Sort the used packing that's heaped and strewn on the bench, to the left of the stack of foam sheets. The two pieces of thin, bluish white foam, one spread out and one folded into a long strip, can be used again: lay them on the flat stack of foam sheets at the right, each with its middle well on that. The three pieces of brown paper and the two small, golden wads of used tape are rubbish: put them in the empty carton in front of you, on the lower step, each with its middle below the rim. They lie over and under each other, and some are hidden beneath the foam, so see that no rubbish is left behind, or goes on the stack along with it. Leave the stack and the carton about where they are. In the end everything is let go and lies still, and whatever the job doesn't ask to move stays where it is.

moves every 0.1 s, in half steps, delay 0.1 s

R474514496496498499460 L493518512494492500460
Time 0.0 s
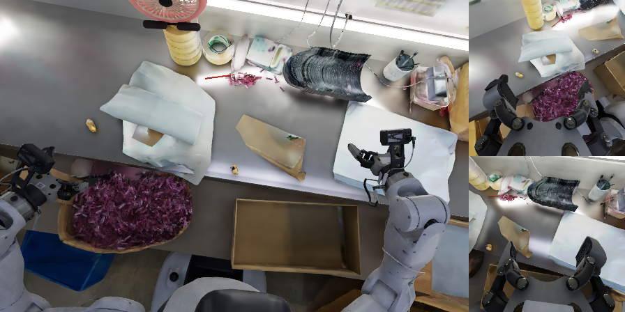C578 R608698307489559580599502512121e621713194 L409691283542554573586501449121e375707181

R446528492489498497460 L486534524488484501460
R436534492489496497460e508484500 L486540526488484501460
R436530492489494497473e512476497 L486540526488486501473
R446534490488496495485 L485544529485484500485e490468501
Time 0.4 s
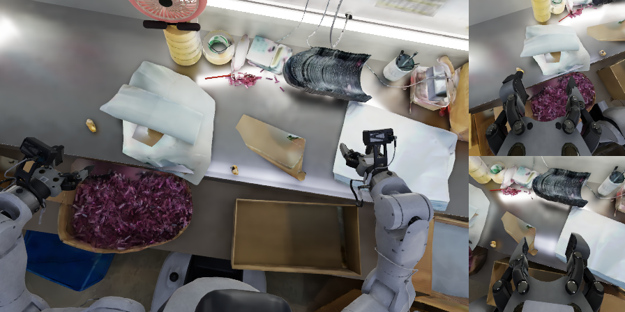C578 R598703305488564576599502513073e621712195 L406697287535559573591498458073e374705181

R444530490488496495494 L487540528487484499494e488466501
R440530491489496497500e501482512 L484542527486484502500
R434530493489494497500e504474514 L482544527486482502500
R446530492488496495500 L486540526486484502500
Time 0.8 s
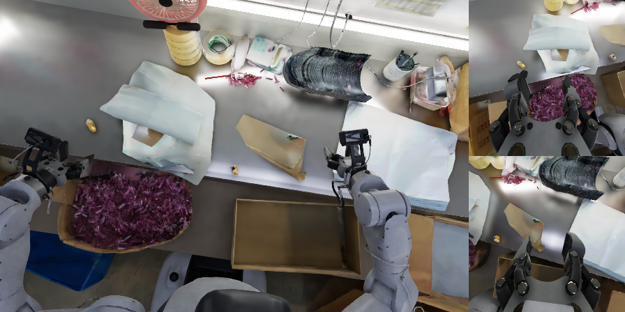C578 R587710303488570570599502515063e621709198 L403704293526565571595495470063e372700182

R442530491489496497500 L486542526486484502500
R433532491489494497500 L483542529486484502500
R435530490489494497500e495476522 L484542527488486501500
R438530492489496497500e498468523 L484540527488484501500
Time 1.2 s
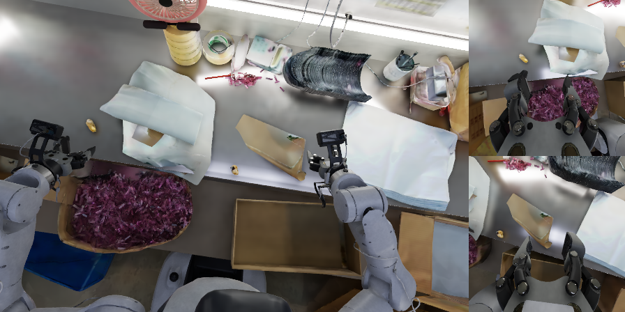C578 R575716301488576564598501518063e619708202 L400712299517572567598493482063e371694186

R442530493488496495500 L484544527486482502500
R442528493489494497500 L486540526486484502500
R438530492489494497500 L486542526485484500500
R435532490489496497500e484472533 L483544529485482500500
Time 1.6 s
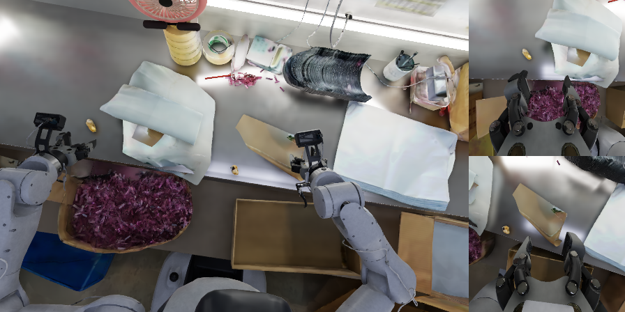C578 R563722300488581557598500520063e617704208 L397720305509578562600492496063e370688192

R438530492489496497500e487466530 L484542525486484502500
R447528493490496494500 L484542525486484504500
R438530492489496497500 L482544527486484502500
R438532492489496497500 L483542523488484501500
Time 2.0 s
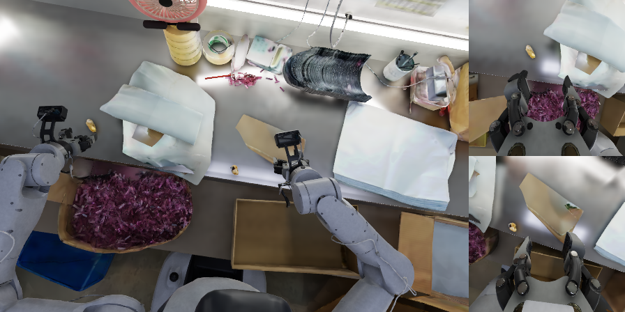C578 R551729298488586550597500522063e612700214 L393728310502583555599492509063e371679200

R440534491489494497500e472472534 L481542524486484502500
R440538491487494497500e472466534 L484546525486484502500
R451534494490496494500 L482542525486484504500
R447536495490496494500 L483544521486482502500
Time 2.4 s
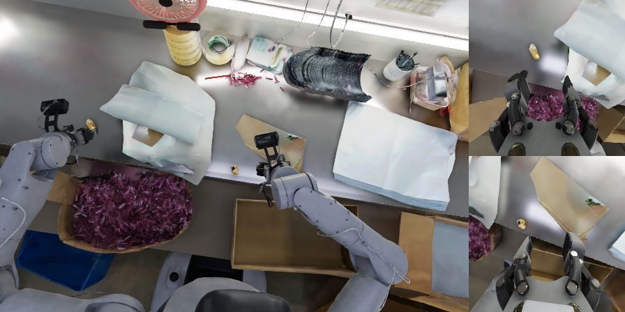C578 R539736295488590542597501525063e606697221 L390736316496588548597493521063e374671209

R442544493486496495500 L482546525486482502500
R446544492487496497500e462482529 L483544523486484504500
R450548491489496497500e465480526 L483544523486484504500
R457546495490496494500 L485544523488484501500
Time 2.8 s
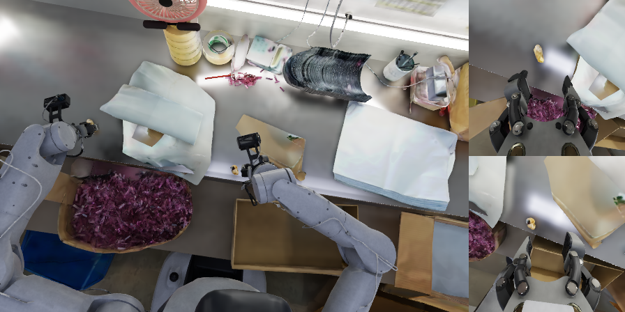C578 R528745294489593534596501528063e599696226 L387745321490592538594496534063e380667220

R457546493489496497500 L485542521488484501500
R472530495493498498500 L489526513492490502500
R478528495494498500500e482482511 L492520510494492502500
R481528497494498500500e484478510 L494520510494492500500
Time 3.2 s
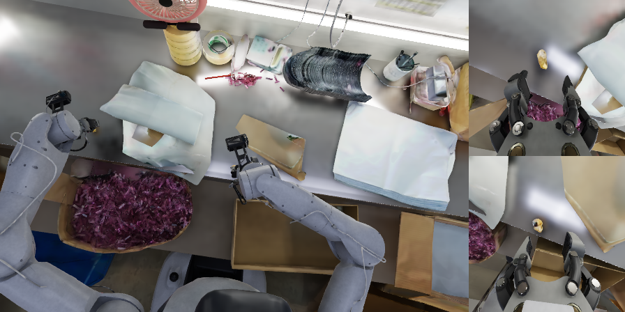C578 R521752292490595528595501530063e592695230 L385751324486594531590499543063e386667229

R488524501497500495500 L494522510494492502500
R487518499497498497500 L496518509494494502500
R487516497 L498514507496496501500
R489516497498500499500 L500510506496496501500
